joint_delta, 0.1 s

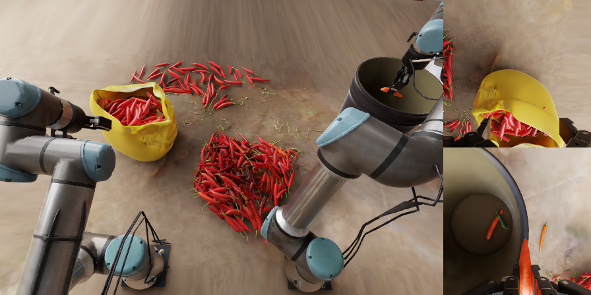R joints 49 -72 57 -75 -90 -101, 549 -600 407, 0 1 -100, -87 50 0, 17. L joints 84 -131 113 -101 -87 -5, 321 417 422, 48 0 -88, 0 100 0, 87. Camera -157 36 1031, 56 -2 -83, 1 -100 3

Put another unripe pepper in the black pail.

R491666299534500491499 L500500500500500500501
